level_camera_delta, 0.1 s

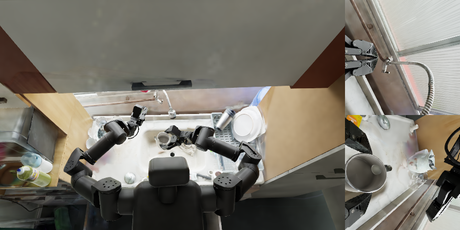R -59 1270 520, -75 62 23, 29 -1 96, 86. L -172 1187 709, 21 48 85, 93 17 -32, 0. Camera 1561, 1 88 48, 100 -1 0

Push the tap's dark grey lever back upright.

R468508484500498500459 L474485503499490492500
